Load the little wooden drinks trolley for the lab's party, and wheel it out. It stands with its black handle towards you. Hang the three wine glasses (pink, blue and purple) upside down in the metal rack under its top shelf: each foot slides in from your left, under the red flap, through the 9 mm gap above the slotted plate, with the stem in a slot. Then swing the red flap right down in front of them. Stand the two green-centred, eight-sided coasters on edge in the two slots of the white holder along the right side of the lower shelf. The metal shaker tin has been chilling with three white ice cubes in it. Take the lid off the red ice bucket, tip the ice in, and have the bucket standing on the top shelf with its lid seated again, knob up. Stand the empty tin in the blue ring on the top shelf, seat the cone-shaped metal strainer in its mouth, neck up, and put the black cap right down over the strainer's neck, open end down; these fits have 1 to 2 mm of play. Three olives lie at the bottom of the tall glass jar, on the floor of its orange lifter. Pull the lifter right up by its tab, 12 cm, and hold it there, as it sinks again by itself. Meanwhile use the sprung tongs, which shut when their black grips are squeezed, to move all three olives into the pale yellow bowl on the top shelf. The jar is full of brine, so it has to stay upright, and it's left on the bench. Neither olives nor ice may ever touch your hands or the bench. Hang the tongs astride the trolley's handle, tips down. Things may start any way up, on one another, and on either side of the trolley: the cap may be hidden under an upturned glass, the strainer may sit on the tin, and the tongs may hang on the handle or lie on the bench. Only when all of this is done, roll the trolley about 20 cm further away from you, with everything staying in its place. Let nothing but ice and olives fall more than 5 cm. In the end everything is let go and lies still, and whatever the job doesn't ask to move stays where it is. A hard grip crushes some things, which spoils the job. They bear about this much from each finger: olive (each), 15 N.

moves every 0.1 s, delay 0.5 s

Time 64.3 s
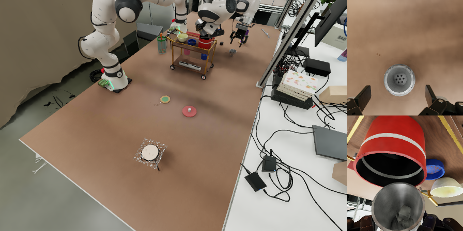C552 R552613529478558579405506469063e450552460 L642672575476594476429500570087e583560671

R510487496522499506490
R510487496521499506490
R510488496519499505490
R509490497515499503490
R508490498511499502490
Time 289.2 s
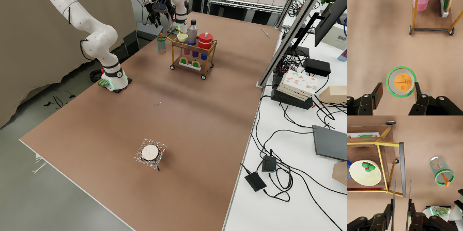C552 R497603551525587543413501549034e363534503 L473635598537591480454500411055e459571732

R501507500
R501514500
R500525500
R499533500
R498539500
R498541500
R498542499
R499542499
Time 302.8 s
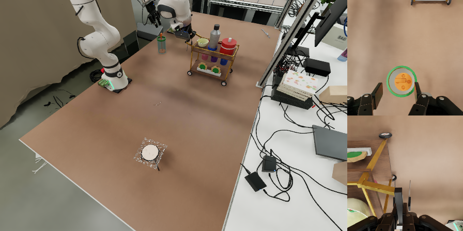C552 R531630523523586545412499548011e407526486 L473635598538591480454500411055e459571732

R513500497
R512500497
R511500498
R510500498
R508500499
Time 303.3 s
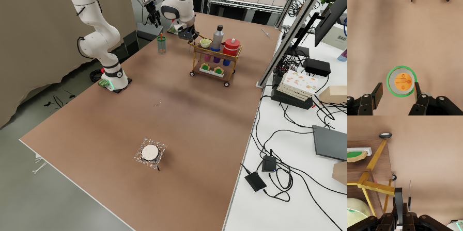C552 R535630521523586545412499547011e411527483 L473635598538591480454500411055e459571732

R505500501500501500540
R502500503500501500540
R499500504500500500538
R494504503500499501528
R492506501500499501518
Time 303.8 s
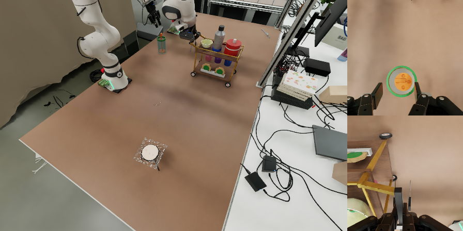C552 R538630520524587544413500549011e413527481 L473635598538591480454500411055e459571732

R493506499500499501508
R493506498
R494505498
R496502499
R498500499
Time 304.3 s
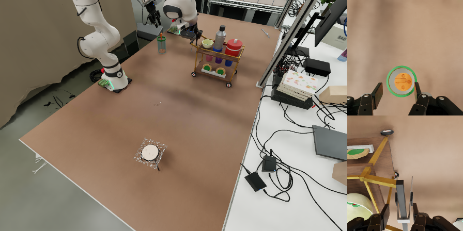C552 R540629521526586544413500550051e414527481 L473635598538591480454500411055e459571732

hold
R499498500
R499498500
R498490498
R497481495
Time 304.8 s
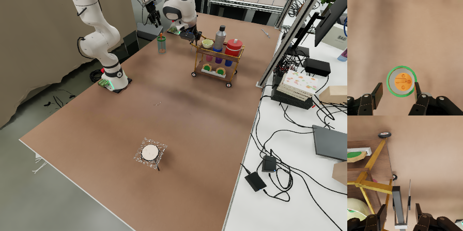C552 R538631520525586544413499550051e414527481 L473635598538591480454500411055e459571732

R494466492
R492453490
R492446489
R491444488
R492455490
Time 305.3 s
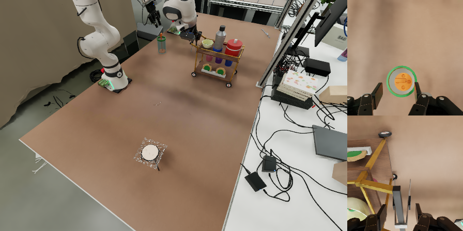C552 R539630520525586544413500549051e413527481 L473635598538591480454500411055e459571732

R493465492
R495480495
R497489497
R498495499500501503500
R499497499501501503500
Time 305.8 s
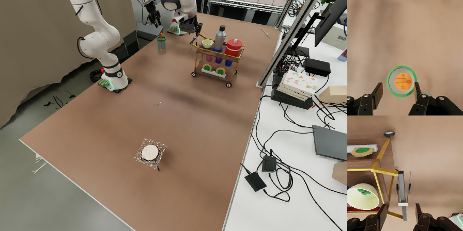C552 R537614516526586544413501548051e405526485 L473635598538591480454500411055e459571732

R499497499501501503500
R499496499
R500496499
R501497500
hold
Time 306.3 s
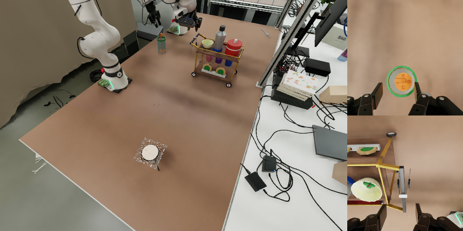C552 R535609515526586544412502548051e402525487 L473635598538591480454500411055e459571732

hold
R500502501
R501502500
R501502499
R501502499
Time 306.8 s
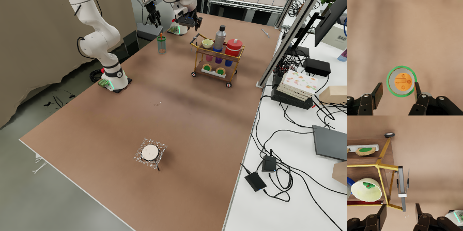C552 R535608515525586545413500549051e402525487 L473635598538591480454500411055e459571732

R501502499
hold
hold
hold
hold
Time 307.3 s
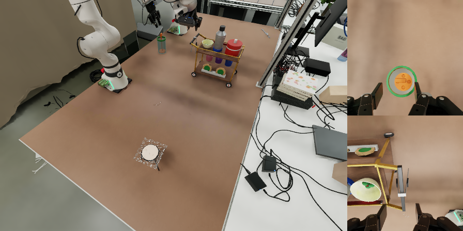C552 R535608515524586544413499549051e402525487 L473635598538591480454500411055e459571732

hold
hold
hold
hold
hold
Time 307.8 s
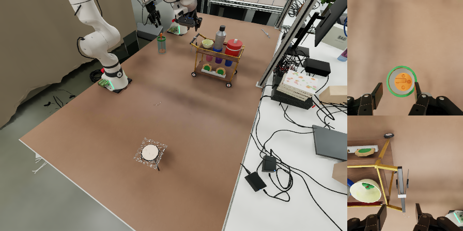C552 R535609515524586544413499549051e402525487 L473635598538591480454500411055e459571732

hold
hold
hold
hold
hold
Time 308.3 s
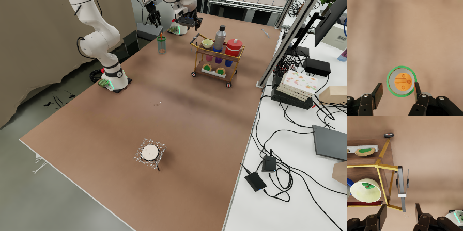C552 R535609515524586544413499549051e402525487 L473635598538591480454500411055e459571732

hold
hold
hold
hold
hold
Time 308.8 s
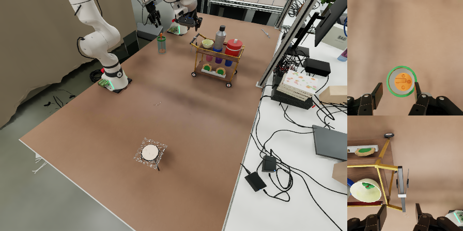C552 R535609515524586544413499549051e402525487 L473635598538591480454500411055e459571732

done
